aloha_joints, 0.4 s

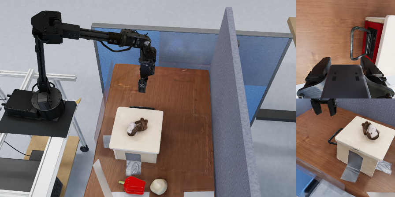R joints 23 12 7 -13 75 24, 315 93 126, 0 -26 -97, 7 -96 26, 55. Camera 430 -474 834, -10 58 -81, 99 16 -1
[0.396, 0.218, 0.118, -0.235, 1.314, 0.416, 0.98]

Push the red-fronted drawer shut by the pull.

[0.400, 0.217, 0.117, -0.234, 1.314, 0.418, 1.00]
